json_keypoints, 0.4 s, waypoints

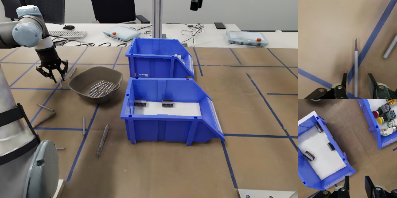R 492 -126 382, 1 0 -100, 86 -50 1, 28. L 597 470 28, 0 0 -100, 48 -88 0, 34. Camera -68 -18 508, 74 5 -67, 5 -100 -2
{"right": {"points": [491.1, -126.1, 501.5, 471.4, -113.9, 381.4, 512.5, -137.9, 381.7]}, "left": {"points": [597.2, 469.6, 148.4, 609.7, 446.4, 28.3, 583.9, 493.5, 28.5]}}

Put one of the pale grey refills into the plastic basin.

{"right": {"points": [491.2, -126.7, 502.2, 471.3, -114.5, 382.1, 512.5, -138.9, 382.4]}, "left": {"points": [596.7, 471.4, 134.5, 609.7, 447.8, 14.6, 584.0, 494.7, 14.5]}}
